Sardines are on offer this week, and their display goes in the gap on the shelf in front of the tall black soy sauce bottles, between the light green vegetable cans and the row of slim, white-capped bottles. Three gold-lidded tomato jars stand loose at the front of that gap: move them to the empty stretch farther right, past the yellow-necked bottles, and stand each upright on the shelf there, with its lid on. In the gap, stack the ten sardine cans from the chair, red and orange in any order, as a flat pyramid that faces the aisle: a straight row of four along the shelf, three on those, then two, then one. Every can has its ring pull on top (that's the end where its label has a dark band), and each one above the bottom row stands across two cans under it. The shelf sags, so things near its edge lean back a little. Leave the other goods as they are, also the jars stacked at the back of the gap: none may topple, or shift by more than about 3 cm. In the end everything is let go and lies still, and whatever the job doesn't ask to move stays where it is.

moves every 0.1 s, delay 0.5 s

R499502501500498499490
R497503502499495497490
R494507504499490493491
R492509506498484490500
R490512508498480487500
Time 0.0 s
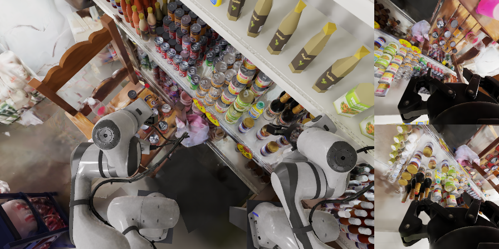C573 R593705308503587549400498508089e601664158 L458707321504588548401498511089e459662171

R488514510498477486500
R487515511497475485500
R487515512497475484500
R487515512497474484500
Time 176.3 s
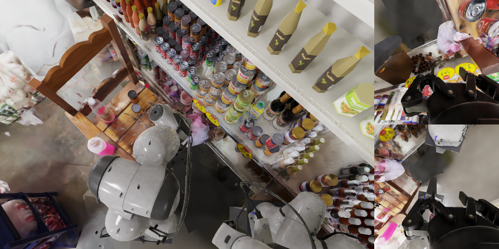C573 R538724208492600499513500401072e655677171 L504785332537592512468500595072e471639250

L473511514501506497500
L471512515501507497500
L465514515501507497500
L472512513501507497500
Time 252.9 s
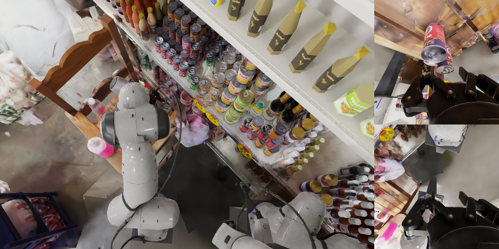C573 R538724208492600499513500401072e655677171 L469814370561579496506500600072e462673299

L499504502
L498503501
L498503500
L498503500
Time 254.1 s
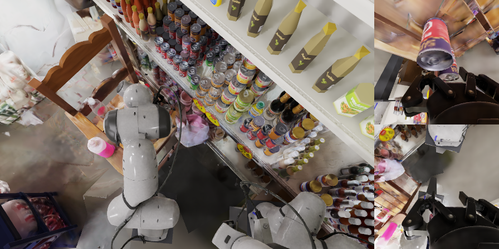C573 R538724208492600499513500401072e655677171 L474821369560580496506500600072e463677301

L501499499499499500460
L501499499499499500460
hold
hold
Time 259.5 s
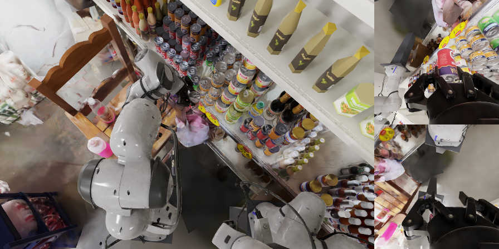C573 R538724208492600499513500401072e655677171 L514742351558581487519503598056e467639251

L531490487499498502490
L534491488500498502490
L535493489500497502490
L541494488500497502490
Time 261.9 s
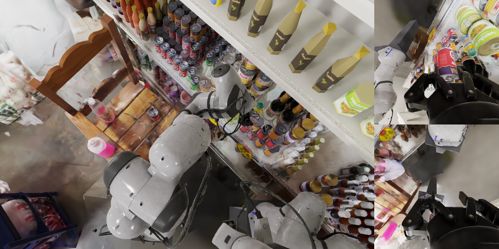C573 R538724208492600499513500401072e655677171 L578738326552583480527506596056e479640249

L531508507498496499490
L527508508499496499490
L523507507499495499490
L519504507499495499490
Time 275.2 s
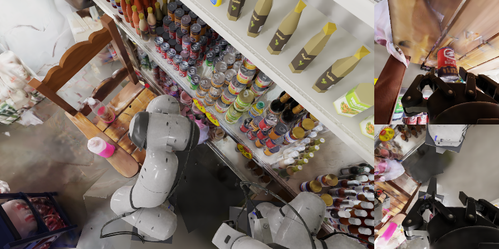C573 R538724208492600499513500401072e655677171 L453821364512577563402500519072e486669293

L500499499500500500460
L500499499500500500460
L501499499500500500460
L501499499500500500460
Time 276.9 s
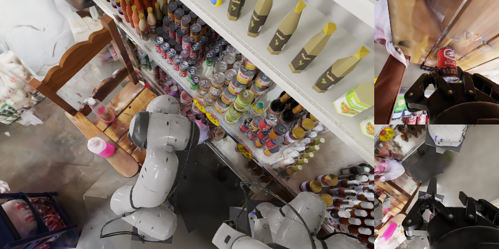C573 R538724208492600499513500401072e655677171 L453821364512577563402501518056e485668292

L503485498
L502492498
L503495499
L502495501
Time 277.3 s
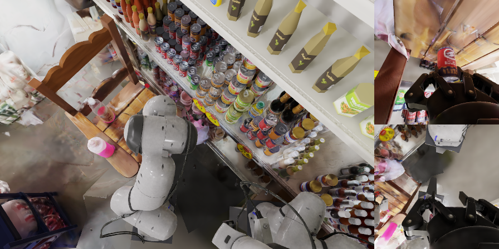C573 R538724208492600499513500401072e655677171 L453812365511576564401500517056e484663288

L501495501
L500496501
L500497501
L500498501
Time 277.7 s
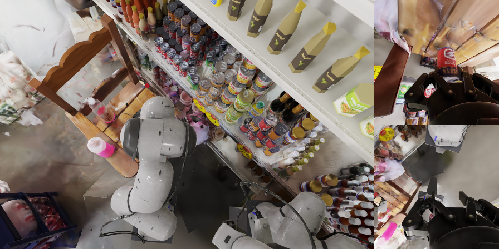C573 R538724208492600499513500401072e655677171 L453808364512576564402500517056e483660285

hold
hold
hold
hold
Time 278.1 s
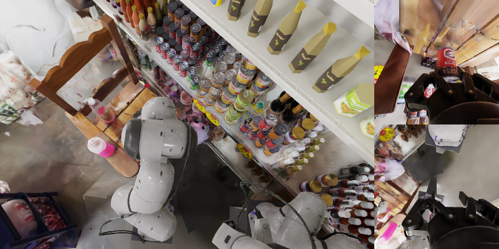C573 R538724208492600499513500401072e655677171 L453808364513576563402501519056e483659284

L509493494500505501490
L519485488499509501490
L534471478499516500490
L545460470500521500490
L552451464500524499490
L555446460500525499490
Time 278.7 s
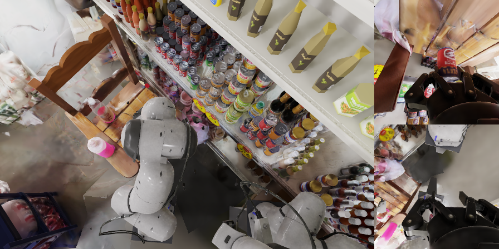C573 R538724208492600499513500401072e655677171 L454807364513577563402501519056e483659283

L557444458501526499490
L559444458501526498490
L560445457500526498490
L560445457500526498490
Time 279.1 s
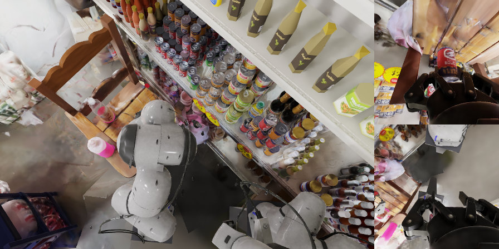C573 R538724208492600499513500401072e655677171 L464800358523579557407500537056e480652275

L560446458500526498490
L560446458500525498490
L560447460500524498490
L561449461500522498490
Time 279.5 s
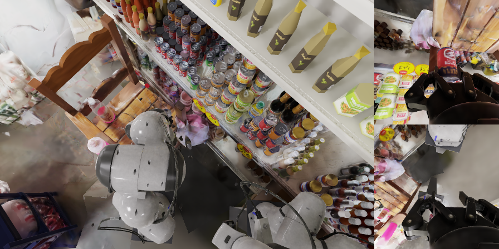C573 R538724208492600499513500401072e655677171 L478787349535580549419500558056e473642260

L562451464500519498490
L564453467499518498490
L565457470498516498490
L565460474497514498490
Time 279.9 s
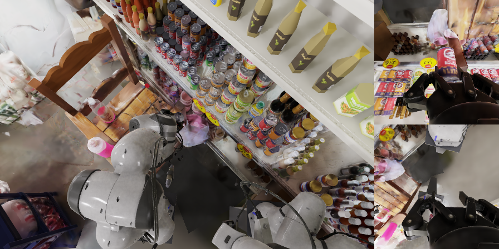C573 R538724208492600499513500401072e655677171 L496773338547580536438501579056e461637242

L557468481497510499490
L551473487497508499490
L547477492496506500490
L536485495496505500490
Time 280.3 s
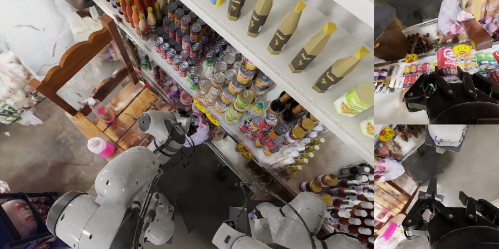C573 R538724208492600499513500401072e655677171 L518756329555580525458500591056e452637227

L537486496496504500490
L540487496496504500490
L546485496496505501490
L540490497495504501490
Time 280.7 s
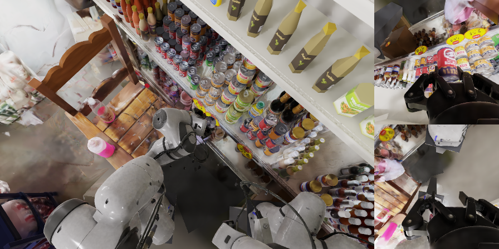C573 R538724208492600499513500401072e655677171 L532747324557579520466500594056e451638222

L542490497495504501490
L544491498495504501490
L549488497495505501490
L542492498495504501490
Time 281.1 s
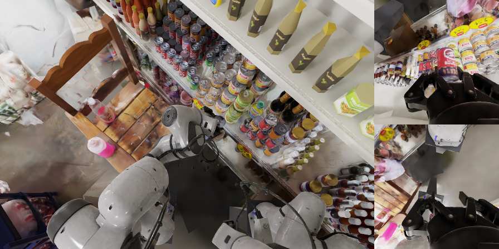C573 R538724208492600499513500401072e655677171 L541740322559579519470500595056e453637221

L543492498495504501490
L545492498495504501490
L549489497495505501490
L542493497495504501490
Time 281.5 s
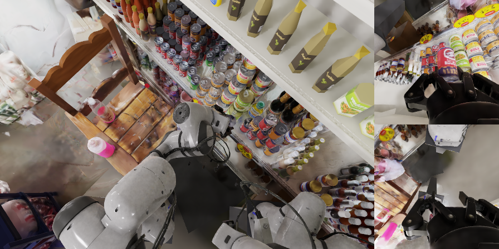C573 R538724208492600499513500401072e655677171 L553733321559579517473500596056e456637222

L544493497495505501490
L545492497494505502490
L550490496494505502490
L543493498495504502490
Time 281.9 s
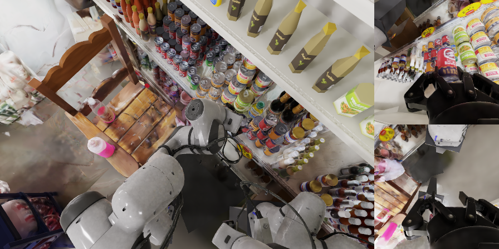C573 R538724208492600499513500401072e655677171 L562729321560579515476500597056e459637224

L545494498495504501490
L546495498495504502490
L551493497494505502490
L543496498494504502490
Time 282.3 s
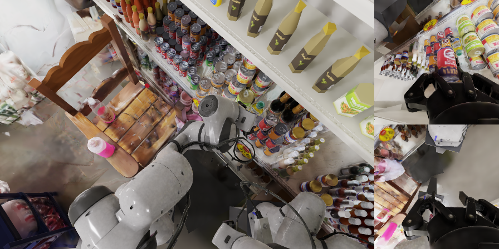C573 R538724208492600499513500401072e655677171 L572723320560579513479500598056e462636227

L545503503494504501490
L545511506495503502490
L545515508495503502490
L537516506495503502490
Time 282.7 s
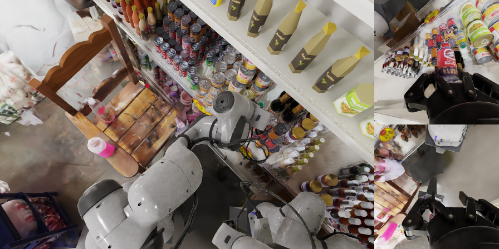C573 R538724208492600499513500401072e655677171 L585717319560579511483500599056e467636230

L532520507495502501490
L526522508495501501490
L523523507495501501490
L522522507496501501490
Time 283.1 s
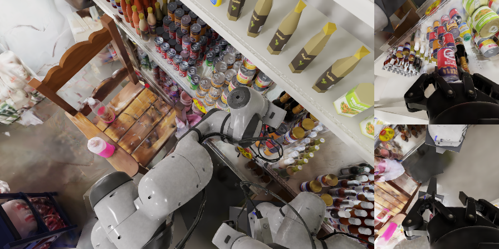C573 R538724208492600499513500401072e655677171 L593714319561579509485500599056e471637234

L520520505496501501490
L517519504497501501490
L514520502497501501490
L512521502
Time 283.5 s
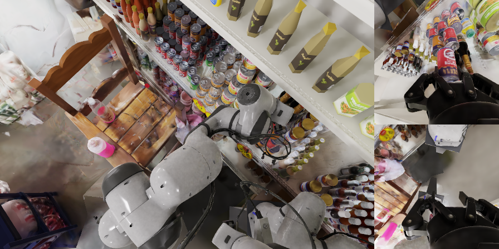C573 R538724208492600499513500401072e655677171 L600717321560580507486501599056e477638239

L511522501
L511521501
L511518500
L510516500
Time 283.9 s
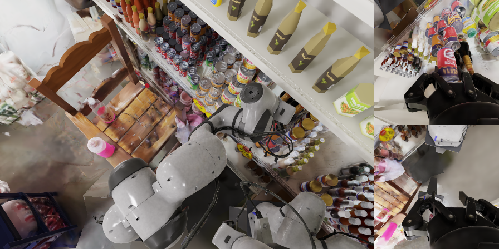C573 R538724208492600499513500401072e655677171 L602719322560580506487502599056e479638242

L510514500
L509513500
L509513499
L509513499
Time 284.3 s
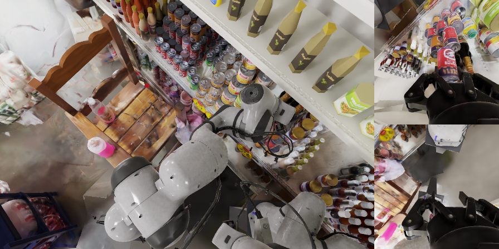C573 R538724208492600499513500401072e655677171 L603722322559580507486502599056e480639243

L509511500
L507507501
L505503501
hold
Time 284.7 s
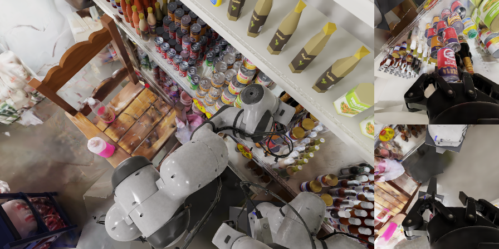C573 R538724208492600499513500401072e655677171 L603722322559580506486502599056e481639243

hold
L498500498
L497500498
L497500499
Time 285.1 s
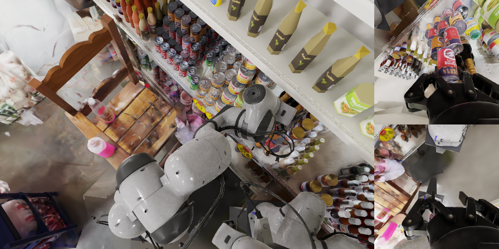C573 R538724208492600499513500401072e655677171 L605725322559581505487504599056e483640245

L497500499
L497500498
L497500498
L497500498
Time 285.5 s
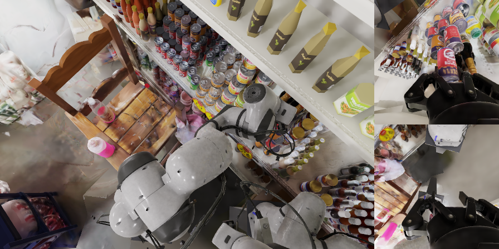C573 R538724208492600499513500401072e655677171 L606725323560580504487504599056e483640246

L497500498
L498500498500500500516
L498500499500500500516
L498500499500500500516
L498500499500500500509
L498500499
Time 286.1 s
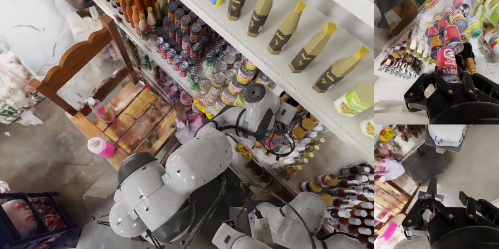C573 R538724208492600499513500401072e655677171 L606725323560580504487505599056e483640246

hold
hold
hold
hold
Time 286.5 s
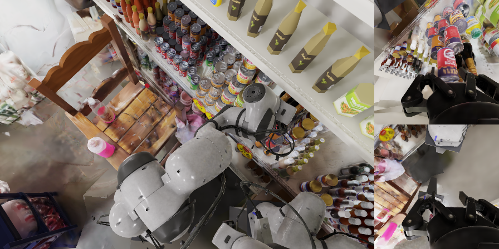C573 R538724208492600499513500401072e655677171 L605725323560580504488505599072e483640246

hold
hold
L496495500
L491490499
L481481498
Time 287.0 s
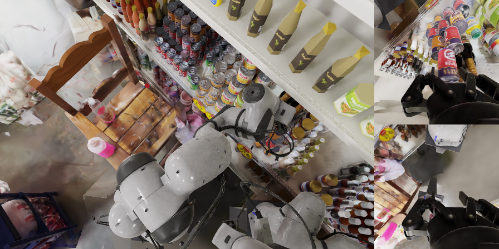C573 R538724208492600499513500401072e655677171 L605725322559580504488505599072e482639245

L473473496
L463471493
L457472489
L462480489
L461489484
L459496480
L458499478
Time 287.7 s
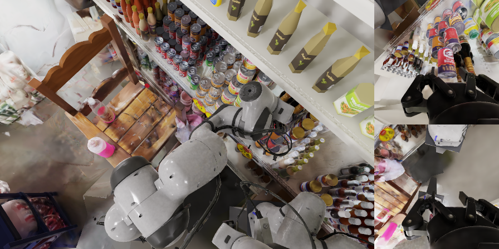C573 R538724208492600499513500401072e655677171 L601720322560580504487505599072e479638242

L455499477
L455498477
L458497478
L466497482
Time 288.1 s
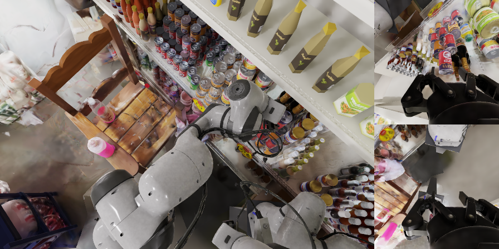C573 R538724208492600499513500401072e655677171 L590714319560580504487505599072e471637234

L472497485
L477498488
L481498491
L484498493
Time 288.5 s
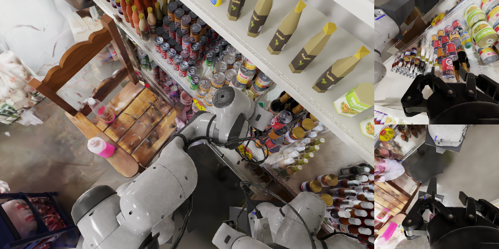C573 R538724208492600499513500401072e655677171 L578714313559580504488505599072e462636225

L487498495
L488498496
L489498497
L490498497
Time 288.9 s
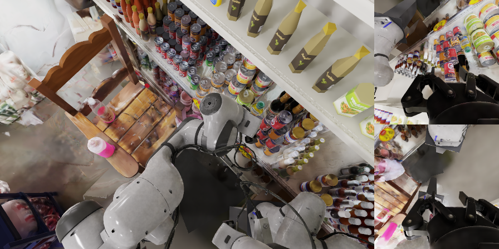C573 R538724208492600499513500401072e655677171 L569713308559580504487504599072e455638217

L491497497
L493497498
L496497500
L497498501
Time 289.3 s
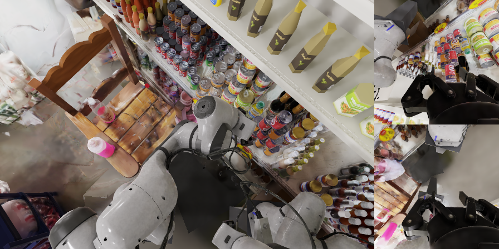C573 R538724208492600499513500401072e655677171 L566713306559580504487504599072e453639214

L499498502
L499498503
L500498503
L500498503
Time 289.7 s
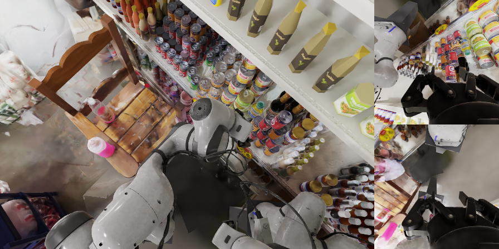C573 R538724208492600499513500401072e655677171 L564713305560580504487504599072e451639212

L501498502
L501498501
L502498501
L502498501
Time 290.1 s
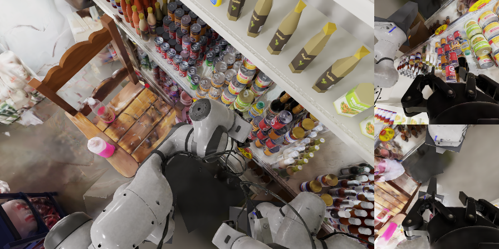C573 R538724208492600499513500401072e655677171 L563713304560580504487504599072e450639212

L502499501
hold
hold
hold
hold
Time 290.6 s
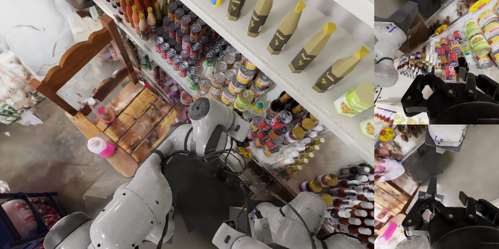C573 R538724208492600499513500401072e655677171 L563713305560580504487505599072e450639212

hold
hold
hold
hold
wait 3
